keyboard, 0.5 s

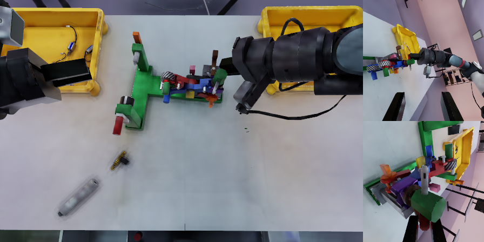R 105 416 260, -69 67 29, -62 -75 24, 14. L -154 279 168, 91 22 36, 34 -89 -31, 45. Camera 602, 0 96 29, 100 0 0

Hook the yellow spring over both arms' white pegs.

R> s1 z15
